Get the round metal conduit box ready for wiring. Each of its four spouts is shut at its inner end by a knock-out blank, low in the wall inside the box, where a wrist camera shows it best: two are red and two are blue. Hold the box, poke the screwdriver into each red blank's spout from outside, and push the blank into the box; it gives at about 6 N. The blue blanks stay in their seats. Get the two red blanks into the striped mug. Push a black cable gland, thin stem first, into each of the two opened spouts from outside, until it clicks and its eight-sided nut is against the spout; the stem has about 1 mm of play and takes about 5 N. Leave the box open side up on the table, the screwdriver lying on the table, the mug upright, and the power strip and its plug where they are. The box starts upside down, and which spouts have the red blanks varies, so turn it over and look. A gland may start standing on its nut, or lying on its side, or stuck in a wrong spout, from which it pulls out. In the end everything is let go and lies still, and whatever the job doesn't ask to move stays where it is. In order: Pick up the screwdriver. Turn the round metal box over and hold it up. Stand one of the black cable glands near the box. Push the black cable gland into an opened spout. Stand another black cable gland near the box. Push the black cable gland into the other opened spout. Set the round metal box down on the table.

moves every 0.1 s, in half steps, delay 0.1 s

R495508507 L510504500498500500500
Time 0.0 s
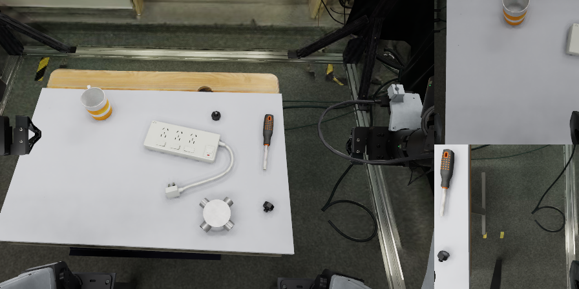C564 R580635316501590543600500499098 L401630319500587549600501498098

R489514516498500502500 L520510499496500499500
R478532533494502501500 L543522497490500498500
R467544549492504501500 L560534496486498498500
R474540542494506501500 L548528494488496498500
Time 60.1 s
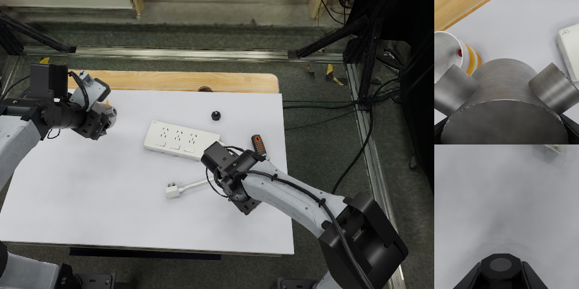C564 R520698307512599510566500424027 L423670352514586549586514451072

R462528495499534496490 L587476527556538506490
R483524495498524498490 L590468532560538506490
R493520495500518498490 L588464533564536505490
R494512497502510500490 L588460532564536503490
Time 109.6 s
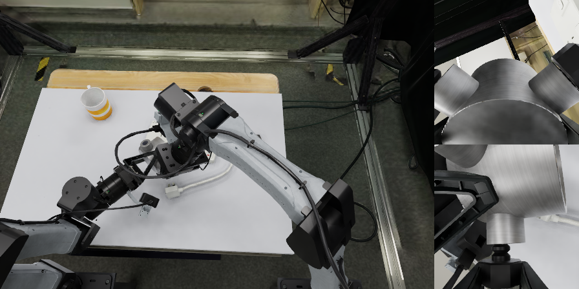C564 R473664311455588486576546545027 L463670325571505570471593523072

R512484492509500506490 L505488495505504497490
R512480492508500503490 L500488498
R514480492508500503490 L498490502
R516482491508502501490 L495494503
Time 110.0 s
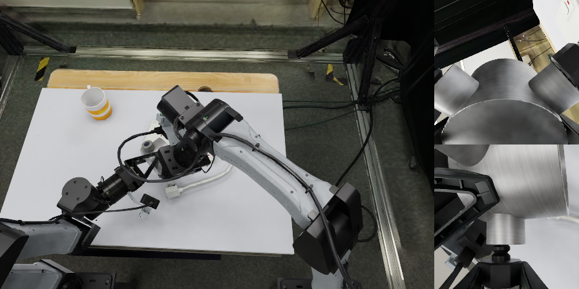C564 R474664310453587487575547546027 L465669324573503568472593525072

R516486491506502501490 L495500503
R518486491506502499490 L495502505
R520486489 L493506507496494501490
R520488489 L493508507496494501490
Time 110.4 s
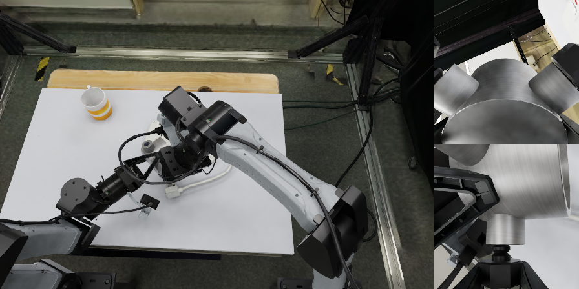C564 R474662309452587488575548546027 L465668323574501567473592528072

R520490489 L493508507496494501490
R518492491 L493512507494494501490
R518492491 L495514507494494501490
R518492491 L495514507493494503490
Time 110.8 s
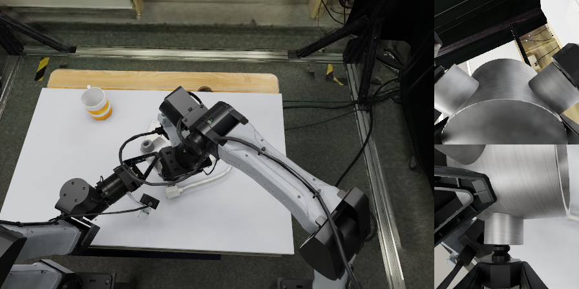C564 R474662309451586488574548546027 L465667323574500567474592529072

R518492491 L495514507493496503490
R518492491 L495514507495496503490
R514492490 L495512507495496503490
R510490490 L493512507495496503490
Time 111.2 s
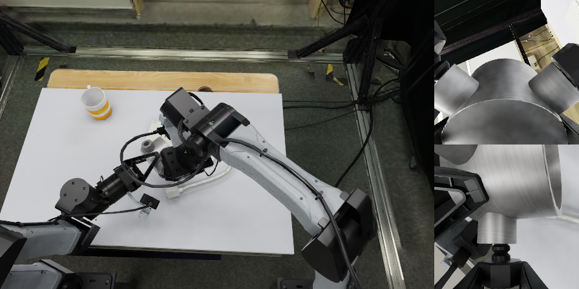C564 R476662309452588491576546547027 L465667323574500567474592528072

R508492487 L493514507495496503490
R506496487494498499490 L493514507495494503490
R506498487494498499490 L493512507495494503490
R504498487494498499490 L493510507496494501490
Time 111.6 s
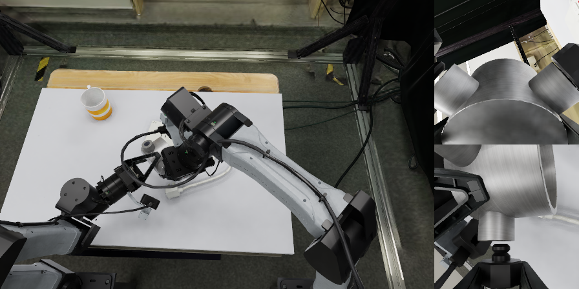C564 R476661309453588493576545547027 L465667323575501567474592528072

R502498488 L493508505
R501498492 L495502505
R501498496 L495502503
L498502502
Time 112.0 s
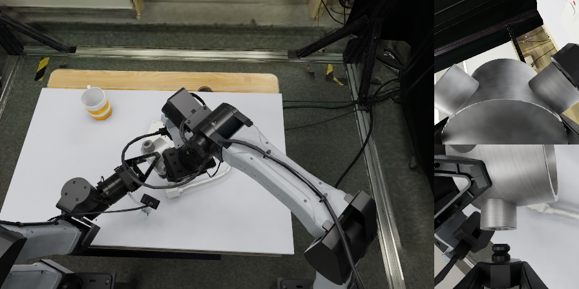C564 R477661308453588491576545547027 L465668323574502568473593526072

hold
hold
hold
hold
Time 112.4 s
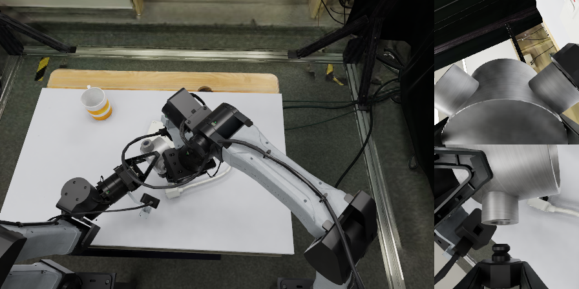C564 R477661308453588490576546546027 L465668324573502568473593526072

R497500504
R495500505
R492502511
R489504514
R487504516
R489510516
R492516513
R494524511
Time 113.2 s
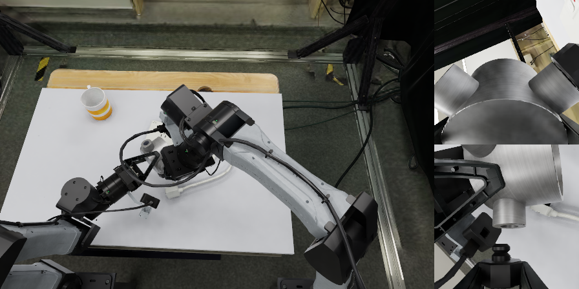C564 R476659309451587492575546547027 L465668324573502568473593526072

R494526509495500495490
R494526509
R497522508
R499510504
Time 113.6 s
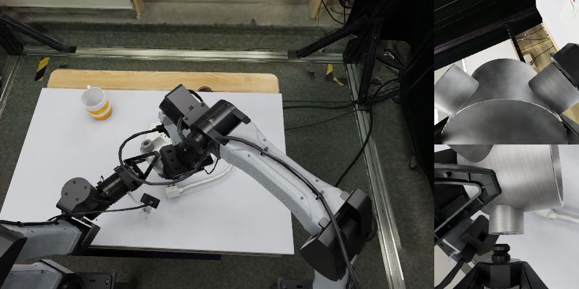C564 R475661310453588490575546547027 L465668324573502568473593526072

hold
hold
hold
hold
